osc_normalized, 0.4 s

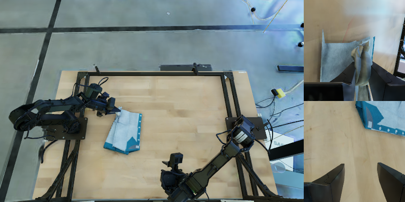R -213 -32 96, 48 55 -68, 86 -14 49, 38. L 87 220 59, -7 -82 -57, -3 -57 82, 12. Camera -298 38 1049, 41 -1 -91, -1 -100 1

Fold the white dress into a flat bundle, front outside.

[0.000, 0.000, 0.000, 0.000, 0.000, 0.000, 0.04, -0.003, 0.003, -0.004, 0.003, -0.006, 0.000, 0.04]
